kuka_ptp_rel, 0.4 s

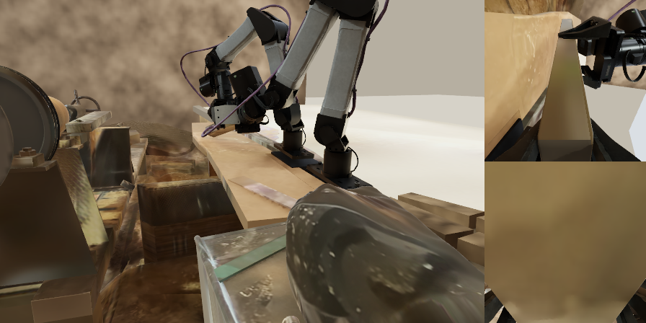R joints -49 102 71 -79 -13 29, 183 -297 108, -5 41 -91, -99 -17 -2, 74. L joints -37 80 19 37 52 -72, 166 -145 149, -2 -97 -26, 3 -26 97, 30. Camera 356 782 263, -19 -95 -25, -98 20 -1

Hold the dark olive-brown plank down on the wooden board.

R: PTP_REL {A1 -0.09, A2 0.49, A3 0.53, A4 -0.54, A5 -0.12, A6 -0.13}
R: GRIP(33.7)
L: PTP_REL {A1 -0.17, A2 -0.42, A3 0.41, A4 -0.22, A5 -0.36, A6 0.43}
L: GRIP(69.2)
